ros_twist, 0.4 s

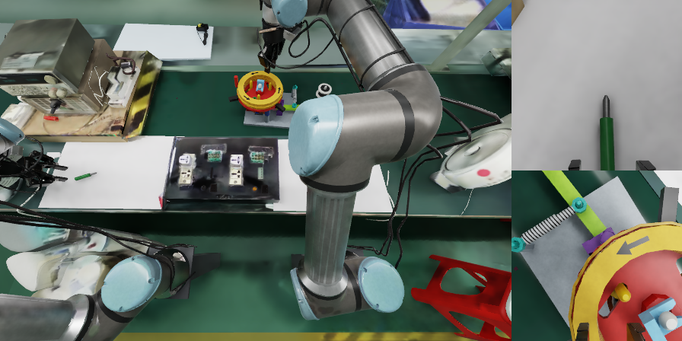R 731 -50 213, -1 2 -100, -80 60 2, 31. L 339 745 63, 13 -36 -92, -94 -35 0, 44. Camera 76 1 753, 38 0 -93, 1 -100 0

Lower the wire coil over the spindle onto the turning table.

right_twist: {linear: {x: -0.144, y: 0.158, z: 0.079}, angular: {x: -0.01, y: -0.03, z: 1.07}}
right_gripper: {position: 0.031}
left_twist: {linear: {x: 0.000, y: 0.000, z: 0.000}, angular: {x: 0.00, y: 0.00, z: 0.00}}
left_gripper: {position: 0.044}
